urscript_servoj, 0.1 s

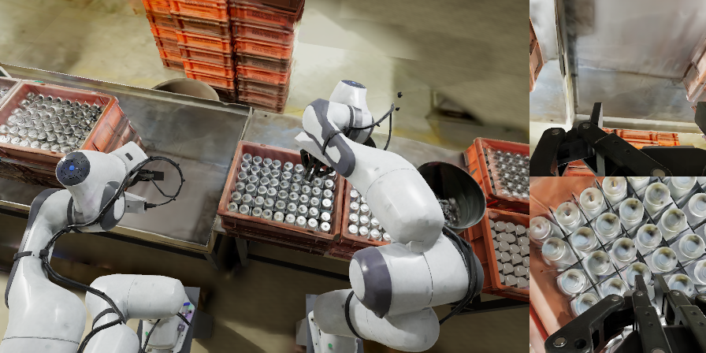R joints 8 -9 0 -121 15 94 44, 409 -176 329, -34 21 -92, 63 77 -6, 14. L joints 1 -62 8 -161 4 126 4, 347 352 388, 46 -1 -89, 1 100 -1, 88. Camera -84 -37 1192, 49 1 -87, 6 -100 1
servoj([0.1444, -0.1542, 0.0026, -2.1037, 0.2584, 1.6358, 0.7684]) # right
rq_move(215) # right
servoj([0.0236, -1.0889, 0.1366, -2.8045, 0.0782, 2.1908, 0.0752]) # left
rq_move(0) # left

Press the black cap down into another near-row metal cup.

servoj([0.1812, -0.1665, 0.0207, -2.1305, 0.3095, 1.6063, 0.6471]) # right
rq_move(255) # right
